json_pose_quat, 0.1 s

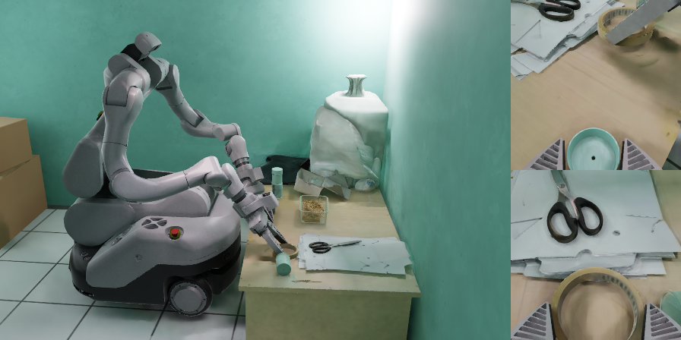R 531 -226 29, 61 1 -79, 1 -100 0, 86. L 449 -25 32, 40 -52 -75, -79 -61 -1, 52. Camera 584 -1770 887, -9 93 -34, 100 10 0
{"right": {"position": [0.531, -0.226, 0.029], "rotation": [0.003, -0.946, -0.005, -0.324], "gripper": 0.086}, "left": {"position": [0.449, -0.025, 0.032], "rotation": [0.153, 0.839, -0.415, 0.316], "gripper": 0.052}}

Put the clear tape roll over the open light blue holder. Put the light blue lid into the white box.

{"right": {"position": [0.532, -0.225, 0.054], "rotation": [0.004, -0.945, -0.006, -0.326], "gripper": 0.071}, "left": {"position": [0.447, -0.025, 0.055], "rotation": [0.154, 0.840, -0.415, 0.314], "gripper": 0.036}}
